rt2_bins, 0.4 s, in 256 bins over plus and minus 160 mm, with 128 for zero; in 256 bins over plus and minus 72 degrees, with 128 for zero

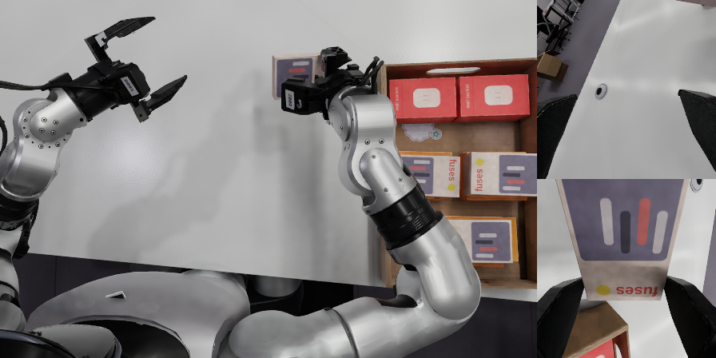R 330 -193 115, 53 24 -82, 85 -5 53, 57. L 352 13 171, 61 -66 -45, -75 -30 -59, 78. Camera 147 -198 740, 7 13 -99, 1 -99 -13

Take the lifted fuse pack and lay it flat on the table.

0 133 146 128 133 122 129 127 112 70 121 148 128 106 0
